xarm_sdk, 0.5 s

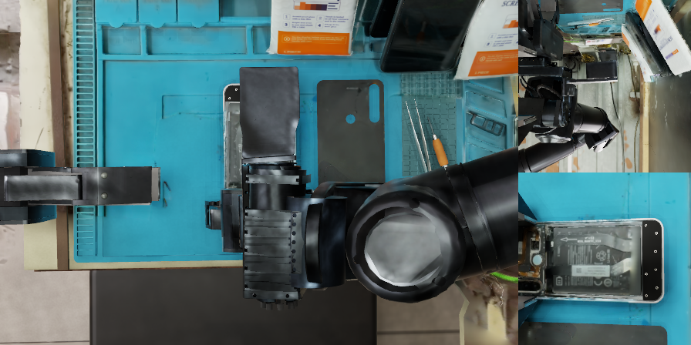R 222 -21 11, 0 0 -100, -1 -100 0, 68. L 255 77 177, 0 -100 0, 1 0 100, 57. Camera 269 14 714, -1 -5 -100, -1 -100 5
right.set_servo_cartesian([221.8, -20.8, 10.9, 179.9, 0.2, -0.3])
right.set_gripper_position(541)
left.set_servo_cartesian([254.9, 77.3, 176.7, 90.1, 0.3, -0.1])
left.set_gripper_position(454)

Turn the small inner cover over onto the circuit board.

right.set_servo_cartesian([221.9, -20.9, 17.8, 179.9, 0.2, -0.3])
right.set_gripper_position(486)
left.set_servo_cartesian([254.8, 77.0, 176.7, 90.1, 0.3, -0.2])
left.set_gripper_position(453)
